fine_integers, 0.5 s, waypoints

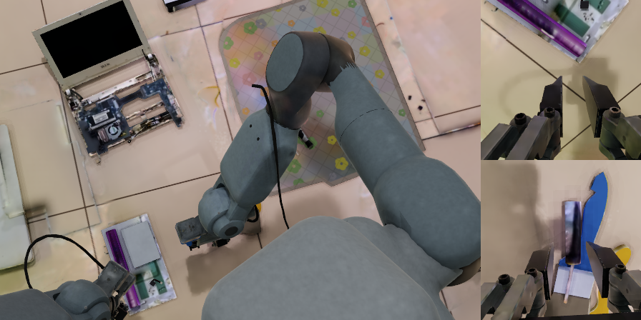R 235 16 53, 3 12 -99, 97 -26 -1, 31. L 223 276 146, 0 0 -100, -94 -35 0, 18. Camera 102 27 1467, 17 -12 -98, -58 -81 0
23521,1576,5287,-24249,-18658,-1433,3145,22296,27617,14588,25769,-17926,36,1825

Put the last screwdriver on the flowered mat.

23863,1462,5070,-24314,-18658,-1502,3095,22279,27601,14541,25759,-17874,16,1768
